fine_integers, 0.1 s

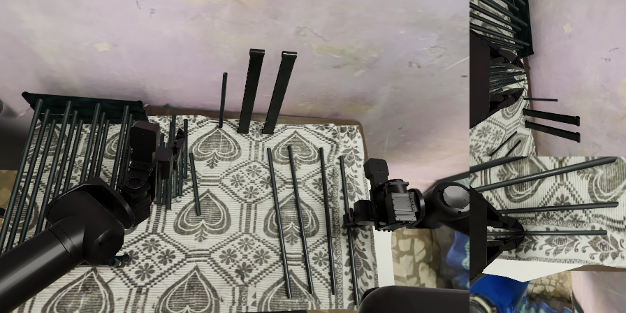R 317 -216 18, 0 0 -100, -4 -100 0, 11. L 497 301 170, 87 -15 -47, -17 -99 1, 48. Camera 141 214 853, 40 -10 -91, 0 -99 12
31740,-21645,1759,-31400,599,-65,1149,49668,30128,16957,26123,-2171,15600,4784

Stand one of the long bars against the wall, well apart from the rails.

31641,-21659,4932,-31407,614,-18,0,49669,30132,16951,26137,-2164,15579,4878
